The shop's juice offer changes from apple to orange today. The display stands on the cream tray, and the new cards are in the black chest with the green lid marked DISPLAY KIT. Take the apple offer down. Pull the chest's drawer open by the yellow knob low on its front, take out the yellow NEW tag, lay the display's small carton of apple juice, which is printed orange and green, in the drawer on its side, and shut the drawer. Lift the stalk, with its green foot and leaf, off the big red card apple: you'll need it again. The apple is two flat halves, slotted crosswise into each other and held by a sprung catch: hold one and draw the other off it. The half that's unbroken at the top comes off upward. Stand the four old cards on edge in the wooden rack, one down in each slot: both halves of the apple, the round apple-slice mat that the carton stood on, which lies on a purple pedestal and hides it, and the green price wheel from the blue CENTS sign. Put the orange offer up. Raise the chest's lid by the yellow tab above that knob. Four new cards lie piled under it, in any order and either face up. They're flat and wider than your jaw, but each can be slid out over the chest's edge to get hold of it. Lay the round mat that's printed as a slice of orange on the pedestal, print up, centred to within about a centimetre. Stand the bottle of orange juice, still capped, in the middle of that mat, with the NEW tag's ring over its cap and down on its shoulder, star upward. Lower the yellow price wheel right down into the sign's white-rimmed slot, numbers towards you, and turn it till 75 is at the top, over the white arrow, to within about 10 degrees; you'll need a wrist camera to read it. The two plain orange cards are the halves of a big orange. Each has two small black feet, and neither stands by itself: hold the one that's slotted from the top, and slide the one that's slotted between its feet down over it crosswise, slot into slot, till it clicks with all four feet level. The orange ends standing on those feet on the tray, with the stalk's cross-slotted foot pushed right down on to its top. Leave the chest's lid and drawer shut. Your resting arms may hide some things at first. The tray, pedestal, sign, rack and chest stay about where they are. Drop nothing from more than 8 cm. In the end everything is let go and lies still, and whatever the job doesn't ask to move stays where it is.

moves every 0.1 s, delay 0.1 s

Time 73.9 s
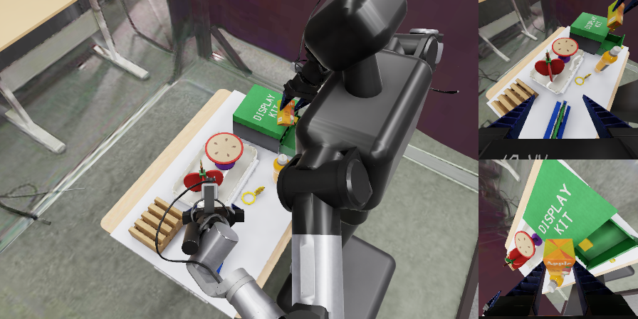C556 R542744464456590497589544514049e637681468 L479741370497564577600500504103e525677271

R523506502495509495490
R522509502494508496490
R528513503491512494490
R521511504495510495490e509501487
R515512504496508497490e506505487
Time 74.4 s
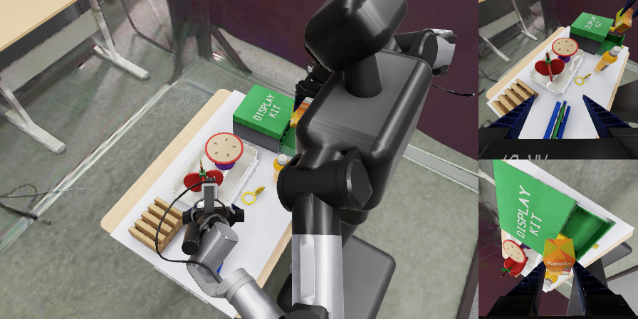C556 R554749465464593494593535494049e643678464 L479741370497564577600500504103e525677271

R515515504495509497490
R516516506495509496490
R509510503496506498490
R505509503498505499490
R504509504498505499490
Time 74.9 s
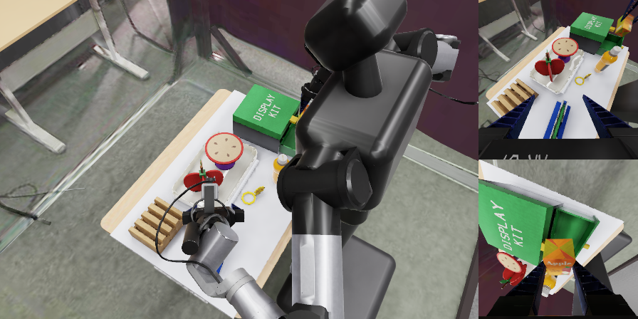C556 R560756467468594491593530479049e645680459 L479741370497564577600500504103e525677271

R504509503498504499490
R503507502498503500490
R502506502499503500490
R503506502499503499490
R503506501498503499490
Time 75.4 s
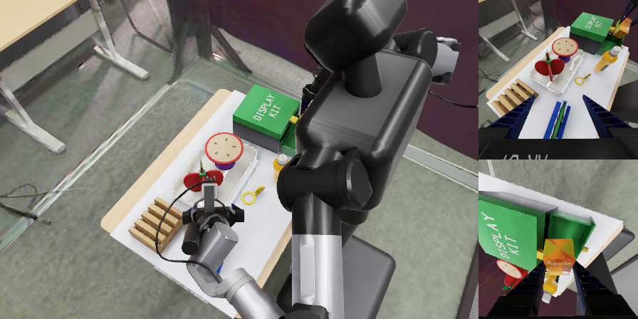C556 R562760469469595491592528473049e645681458 L479741370497564577600500504103e525677271

R502505502498503500490
R501503501
hold
hold
hold
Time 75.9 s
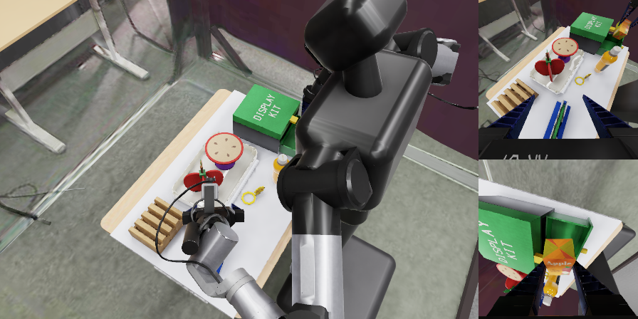C556 R563761470469594490591527469049e645682457 L479741370497564577600500504103e525677271

hold
R498507500
R497514501500499502490
R497519501
R498522501
R498513500
R498511500
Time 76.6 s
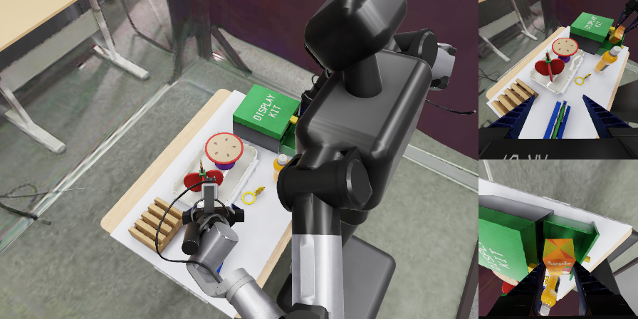C556 R562769470467594490591529470049e643686456 L479741370497564577600500504103e525677271

R497514501
R498514500
R499508500
R499506501
R498507501
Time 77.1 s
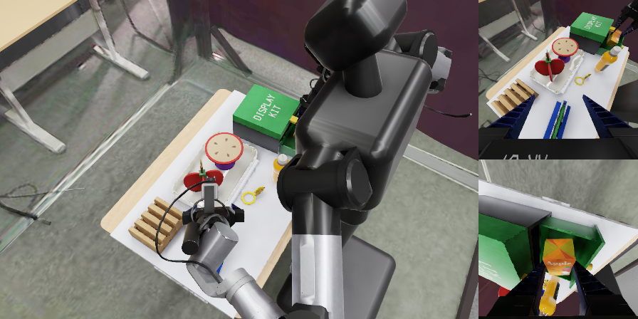C556 R561774471467594490591529470049e641688455 L479741370497564577600500504103e525677271

R498507500
R499507500
R499507501
R499507501
R498505500
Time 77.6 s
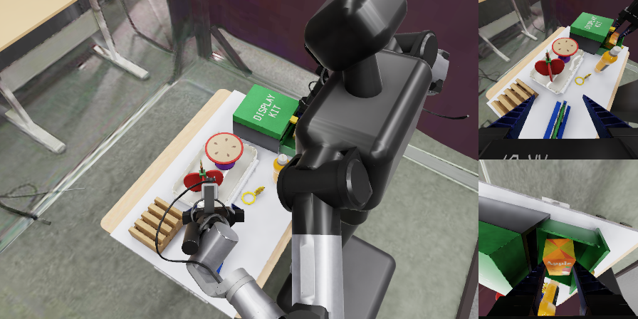C556 R561778471467594490591529470049e640690455 L479741370497564577600500504103e525677271

R499502500
hold
hold
hold
R499500500500500500514
R499500500500500500510
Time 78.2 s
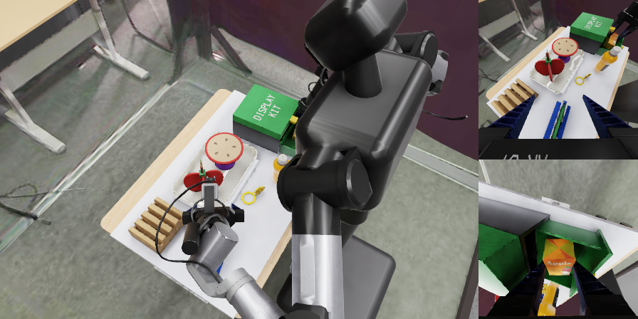C556 R561779471467594490591529470049e640690455 L479741370497564577600500504103e525677271

R500500500500500500507
hold
hold
hold
R503484498
R505467497
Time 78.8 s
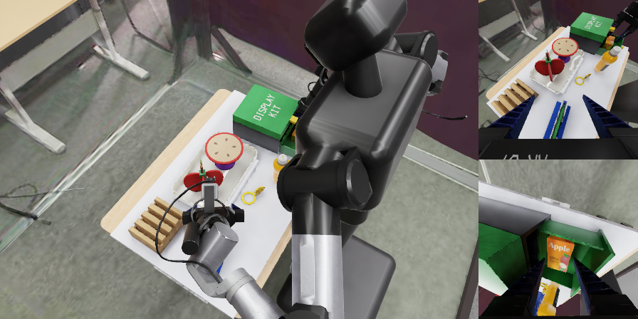C556 R561776471467594490591528469058e641689455 L479741370497564577600500504103e525677271

R505460498501499500487
R507460498502498500487
R510476499508493503493
R513493501513489505500
R515502499513490504500
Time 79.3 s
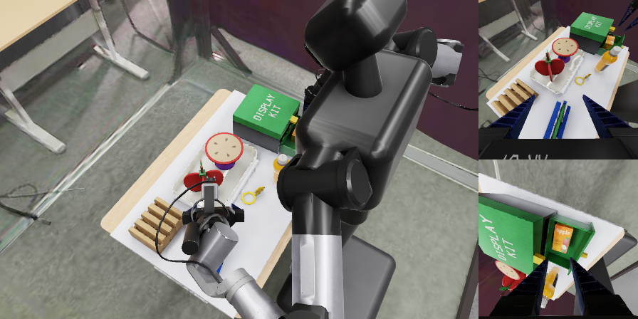C556 R564762471465594495592533479045e648680454 L479741370497564577600500504103e525677271

R513503499513490504500
R512503498513489504500
R513504497513489503500
R513504497513489503500
R512504496513489503500
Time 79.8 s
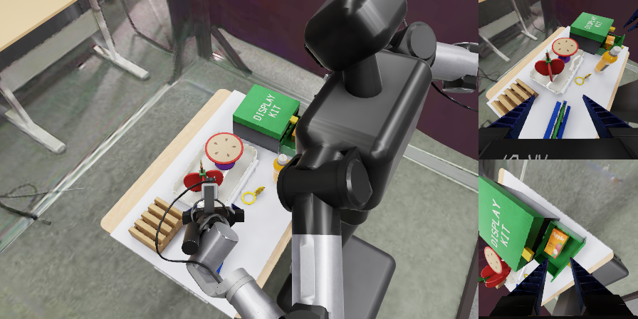C556 R571764471457590511590542508045e655674441 L479741370497564577600500504103e525677271

R512505496513490503500e508491472
R511505496513490503500e507491473
R511506496513490503500
R511507495513490502500
R511508494513491502500
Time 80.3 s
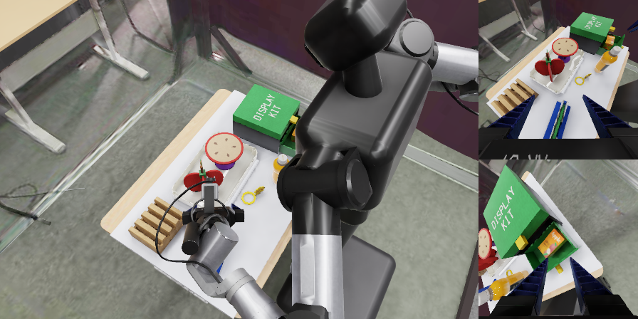C556 R576766470448582524583541538045e659669429 L479741370497564577600500504103e525677271

R509508494514490502500
R509509494514490502500
R509510493514491502500
R509511493514491502500
R507511492513490502500
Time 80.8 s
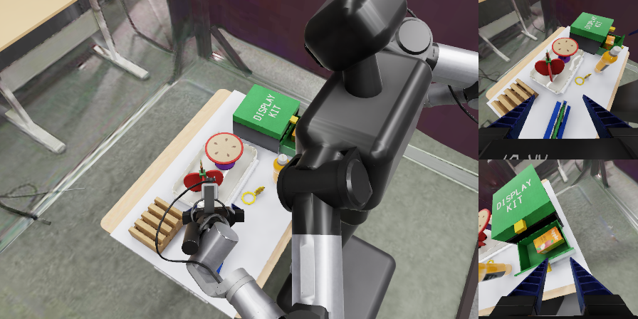C556 R580769468438570536570529565045e659668421 L479741370497564577600500504103e525677271

R505512493514490501500
R502512494514491502500
R500512494513492502500
R500511495511493501500
R499509496508494501500
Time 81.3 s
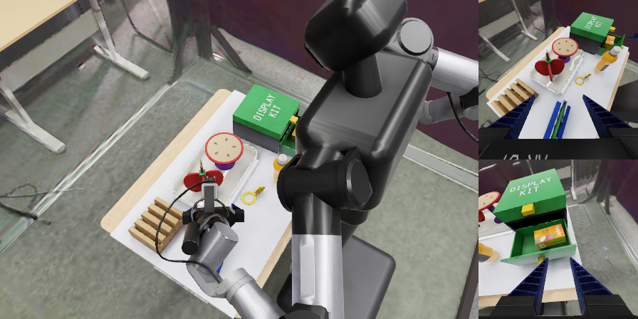C556 R580775465430558541557512581045e657673417 L479741370497564577600500504103e525677271

R499506498504497500500
R498505498504497500500
R497505498507495501500
R497506498507495501500
R498507497507496501500
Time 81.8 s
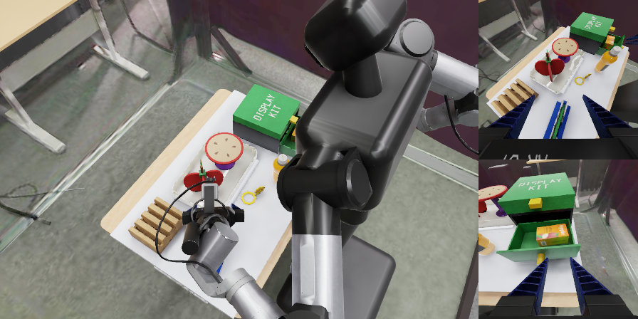C556 R580777465426553542551504586045e655677416 L479741370497564577600500504103e525677271

R498505498504497501500
R500503498
hold
hold
hold
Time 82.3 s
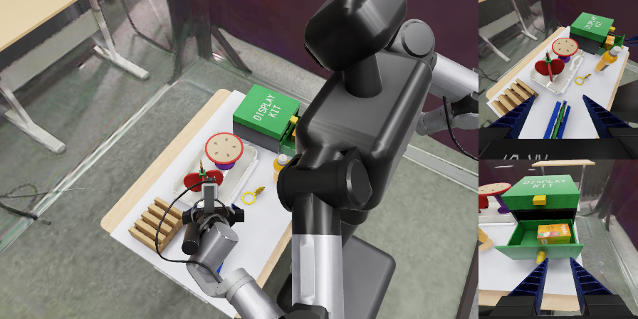C556 R579778464424550542549500587045e653679415 L479741370497564577600500504103e525677271

R494501502
R489501506
R485499508
R485499508501501500500
R478499513
R469499517
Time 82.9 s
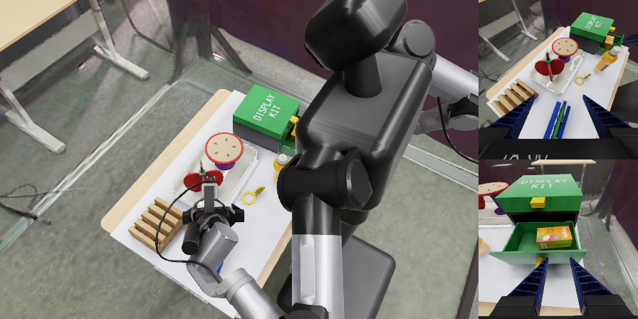C556 R574779467425551542549500587045e652682416 L479741370497564577600500504103e525677271

R469497517
R474497514
R478498512
R481498511
R485498509
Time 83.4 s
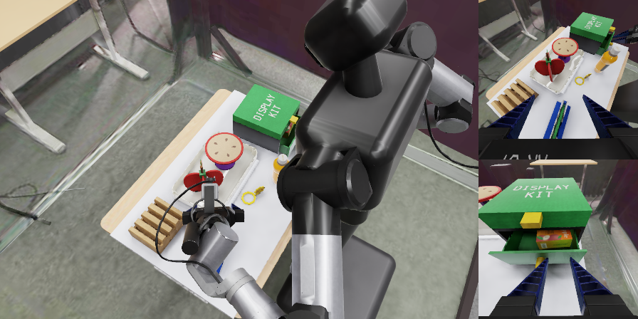C556 R561779474425551542549500587045e648688419 L479741370497564577600500504103e525677271

R487498507
R489498506
R492498505
R494499504
R493499504
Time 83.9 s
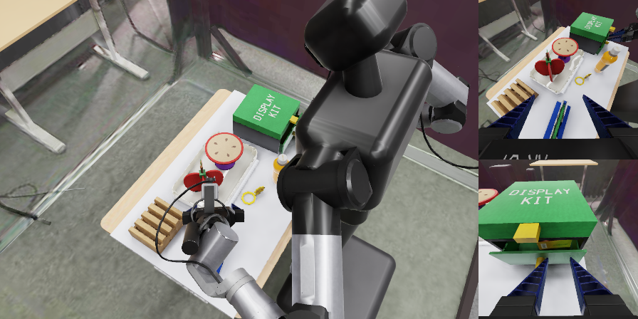C556 R556779477425550542549500587045e646691421 L479741370497564577600500504103e525677271

R493499504
R493499505
R494499504
R496499502
R498499501
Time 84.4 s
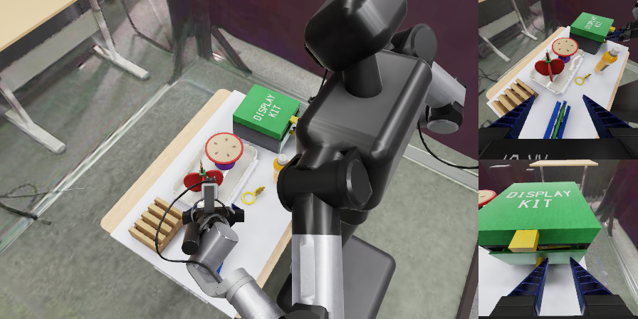C556 R554779478425550542549500587045e646692421 L479741370497564577600500504103e525677271

R499499501
R499499501
R499499501
R499499501
R499499501
R499499501
R499499501
R499499501
R499499501
R499499501
R499499501
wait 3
R510497493501500502500
R520495486502500504500
R518493482504500507500
R508488482506499511500
R504485483507499513500
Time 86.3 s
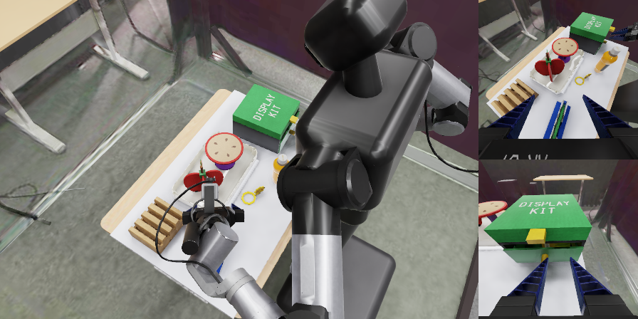C556 R557772474418535546549500587045e646691417 L479741370497564577600500504103e525677271

R504486483507500512500
R503486483507500512500
R502486483507500513500
R496490489505499510500
R491493494504499508500
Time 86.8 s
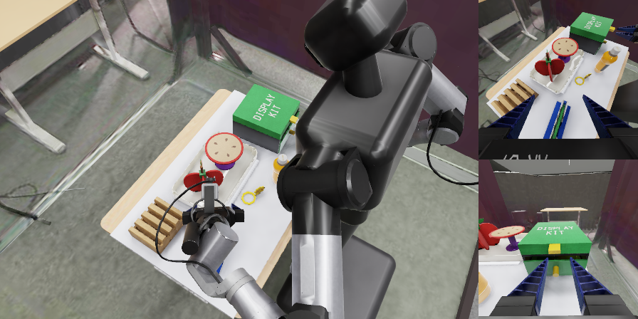C556 R556762468413509549549500587045e643694413 L479741370497564577600500504103e525677271

R490497499503500504500
R492504500
R494504501e501501509
R495502501e502500511
R495503498
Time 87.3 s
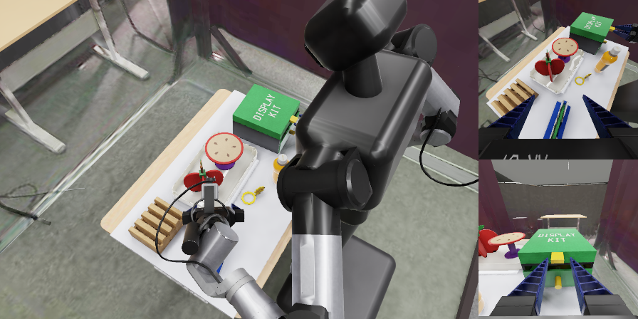C556 R552760469413502549549499587045e640697414 L479741370497564577600500504103e525677271

R495504499
R495504501
R498503500
R501503499499499499477
R502503498499499499477
